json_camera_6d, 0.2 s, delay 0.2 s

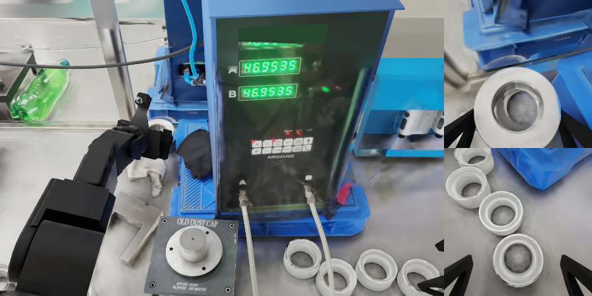R 370 206 740, -53 23 82, 60 -59 55, 91. L -163 -28 1022, 26 -14 96, 95 22 -22, 82. Camera 762, -1 -69 -72
{"right": {"position": [0.370, 0.206, 0.740], "rotation": [-0.605, -0.777, -0.175, 0.596, -0.587, 0.548], "gripper": 0.091}, "left": {"position": [-0.163, -0.028, 1.022], "rotation": [0.176, -0.967, -0.185, 0.950, 0.216, -0.224], "gripper": 0.082}}

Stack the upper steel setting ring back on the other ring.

{"right": {"position": [0.370, 0.206, 0.740], "rotation": [-0.604, -0.778, -0.176, 0.596, -0.586, 0.549], "gripper": 0.091}, "left": {"position": [-0.158, -0.026, 1.026], "rotation": [0.186, -0.967, -0.176, 0.948, 0.223, -0.226], "gripper": 0.041}}
